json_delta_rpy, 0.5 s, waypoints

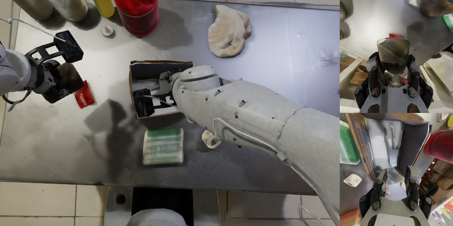R 444 -14 154, 25 24 -94, 92 25 31, 48. L 434 282 203, 10 -14 -99, -80 -60 0, 59. Camera 299 2 861, 9 -2 -100, 2 -100 2

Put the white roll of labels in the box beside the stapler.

{"right": {"position": {"x": -52.3, "y": -50.6, "z": 25.5}, "rotation": {"roll": -1.1, "pitch": 5.9, "yaw": 3.7}, "grip": 0.39}, "left": {"position": {"x": 0.2, "y": 0.5, "z": 0.2}, "rotation": {"roll": 0.0, "pitch": 0.0, "yaw": 0.1}, "grip": 0.15}}
